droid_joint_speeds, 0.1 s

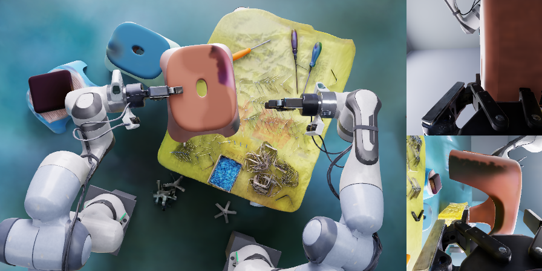R joints -27 42 25 -93 59 82 -40, 574 -115 276, -32 95 -3, 0 3 100, 88. L joints 9 -6 2 -147 -101 100 53, 516 161 349, 44 -90 -2, 2 3 -100, 46. Camera 410 51 1592, 0 0 -100, 33 -94 0

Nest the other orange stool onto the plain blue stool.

[-0.01, -0.01, 0.02, -0.03, 0.01, 0.03, -0.05, 0.00, 0.08, -0.22, 0.04, -0.06, -0.22, 0.26, -0.08, 0.93]
